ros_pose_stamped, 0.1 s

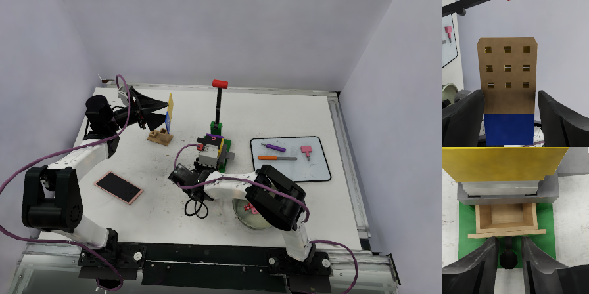R 300 1 45, 83 -17 -53, -20 -98 0, 21. L 385 139 293, 53 -85 -1, 2 0 100, 55. Camera -152 -48 935, 54 1 -84, 3 -100 1
right_pose: {position: {x: 0.3003, y: 0.0013, z: 0.0451}, orientation: {x: 0.869, y: -0.089, z: 0.484, w: 0.050}}
right_gripper: {position: 0.0212}
left_pose: {position: {x: 0.3852, y: 0.1393, z: 0.2933}, orientation: {x: 0.681, y: 0.202, z: 0.186, w: 0.679}}
left_gripper: {position: 0.0553}

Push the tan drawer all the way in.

right_pose: {position: {x: 0.3168, y: 0.0030, z: 0.0411}, orientation: {x: 0.870, y: -0.080, z: 0.485, w: 0.048}}
right_gripper: {position: 0.0215}
left_pose: {position: {x: 0.3853, y: 0.1393, z: 0.2933}, orientation: {x: 0.681, y: 0.202, z: 0.185, w: 0.679}}
left_gripper: {position: 0.0138}
